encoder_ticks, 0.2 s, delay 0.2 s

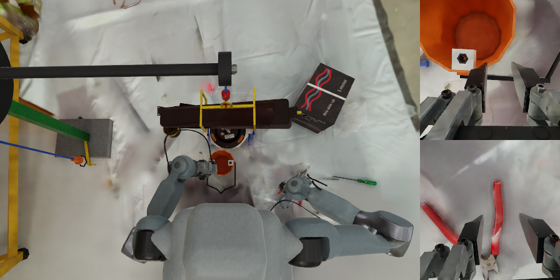R joints -62 25 -32 111 -53 -6 -53, 153 -289 86, 0 0 -100, 66 75 0, 40. L joints 76 -68 -10 -117 58 30 85, 244 83 178, 3 -31 -95, -100 -5 -2, 25. Camera 127 -7 1591, 19 7 -98, 1 -100 -6
1343,2331,1681,3313,1447,1977,1443,40,2916,1279,1937,712,2707,2395,3013,25

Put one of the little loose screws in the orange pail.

1343,2331,1681,3313,1447,1977,1443,40,2929,1305,1862,770,2625,2357,2954,32
